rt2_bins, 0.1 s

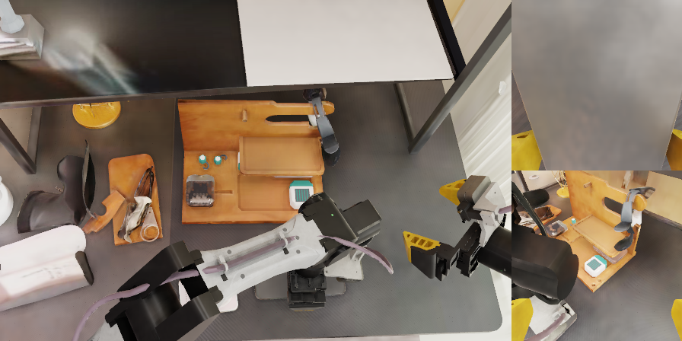R 242 -309 236, 64 64 -42, 71 -71 -1, 94. L 214 -148 13, -1 1 -100, -100 -1 1, 78. Camera -2 0 889, 44 -8 -90, -4 -100 7

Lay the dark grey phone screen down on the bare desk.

0 128 128 128 128 128 128 1 128 128 128 128 128 128 87
